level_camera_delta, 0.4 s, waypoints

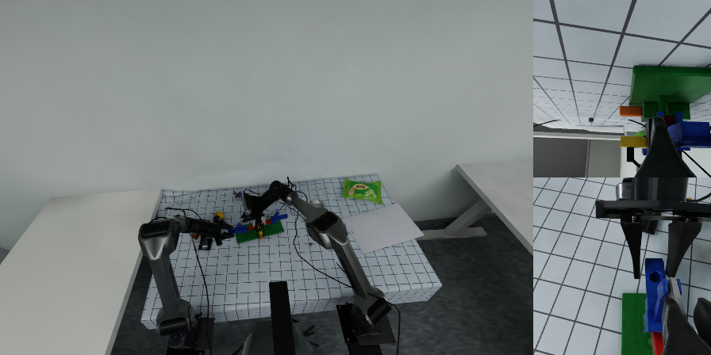R -123 832 494, -70 69 -18, -26 -1 97, 15. L -196 920 473, 73 65 19, -25 0 97, 36. Camera 984, -2 75 66, 100 3 0

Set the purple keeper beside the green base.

R532467503499507497501 L470473499505503503499
